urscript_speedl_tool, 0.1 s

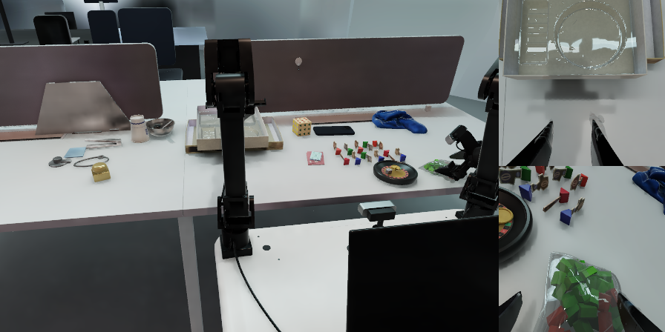R 604 515 949, -42 57 71, 75 -22 63, 87. L -41 393 1004, -5 83 55, 100 0 9, 35. Camera 559, 0 48 88, 100 0 0

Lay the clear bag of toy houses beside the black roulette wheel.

speedl(in_tool([0.116, 0.041, -0.122, 0.00, 0.00, 0.00]), a=5) # right
rq_move(0) # right
speedl(in_tool([0.000, 0.000, 0.000, 0.00, 0.00, 0.00]), a=5) # left
rq_move(154) # left
